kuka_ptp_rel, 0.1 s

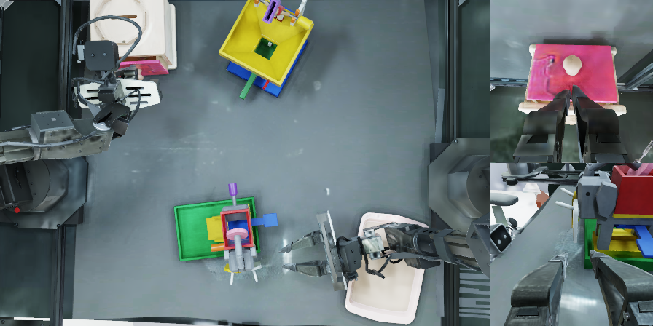R joints 26 24 58 14 -75 -2, -149 -64 74, -24 96 -15, 97 24 -1, 21. L joints 19 -8 51 62 51 -119, 226 252 100, 71 2 -70, -6 100 -3, 0. Camera 6 -4 876, 5 3 -100, 1 -100 -3

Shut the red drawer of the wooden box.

R: GRIP(21.0)
L: PTP_REL {A1 0.39, A2 0.05, A3 -0.06, A4 0.17, A5 -0.23, A6 0.14}
L: GRIP(0.6)
